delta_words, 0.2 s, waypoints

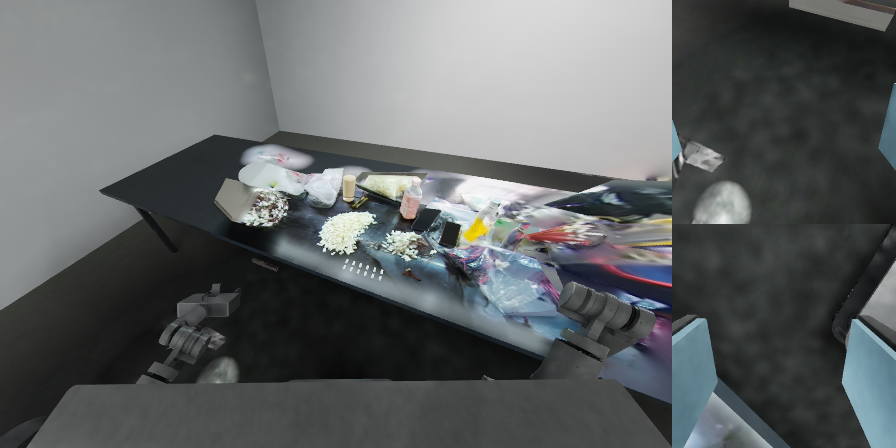R 503 650 130, 5 100 -8, -88 1 -47, 51. L -417 728 411, -5 66 75, 100 4 3, 82. Base. Camera 800, -1 68 73, 100 1 0

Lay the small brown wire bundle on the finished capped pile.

R right 0 tipaway 0 close 1 L right 0 tipaway 0 B510500511
